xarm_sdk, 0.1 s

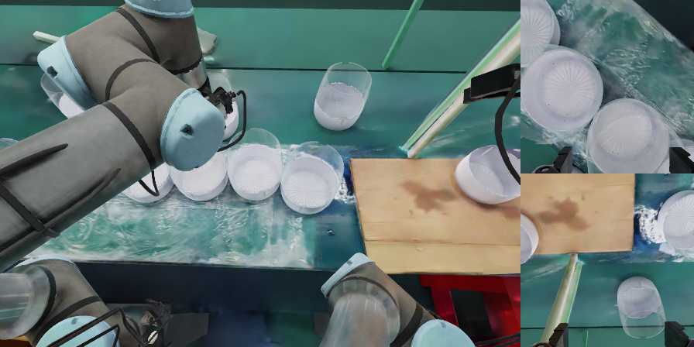R 372 -369 437, 49 -2 -87, 3 100 -1, 88. L 415 126 263, 0 1 -100, -62 79 1, 87. Camera 78 -7 748, 45 1 -89, 1 -100 -1
right.set_servo_cartesian([371.6, -369.1, 437.0, -179.5, 29.6, 178.6])
right.set_gripper_position(850)
left.set_servo_cartesian([415.2, 125.8, 262.7, 179.3, 0.4, -142.0])
left.set_gripper_position(848)

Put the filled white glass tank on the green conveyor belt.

left.set_servo_cartesian([394.8, 67.9, 212.9, 171.8, -0.7, -130.9])
